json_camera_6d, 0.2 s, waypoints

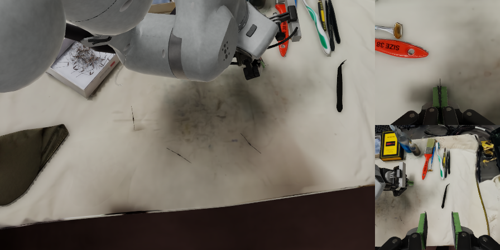R 339 -150 594, -16 -16 97, 99 -6 16, 35. L 143 -126 958, 41 27 87, 12 93 -34, 3. Camera 841, 2 -39 -92
{"right": {"position": [0.339, -0.150, 0.594], "rotation": [-0.030, -0.985, -0.167, 0.986, -0.056, 0.156], "gripper": 0.035}, "left": {"position": [0.143, -0.126, 0.958], "rotation": [0.902, -0.251, -0.352, 0.125, 0.931, -0.344], "gripper": 0.003}}

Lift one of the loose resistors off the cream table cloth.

{"right": {"position": [0.316, -0.146, 0.605], "rotation": [-0.064, -0.935, -0.349, 0.929, -0.183, 0.320], "gripper": 0.035}, "left": {"position": [0.142, -0.123, 0.962], "rotation": [0.903, -0.259, -0.342, 0.134, 0.928, -0.348], "gripper": 0.000}}
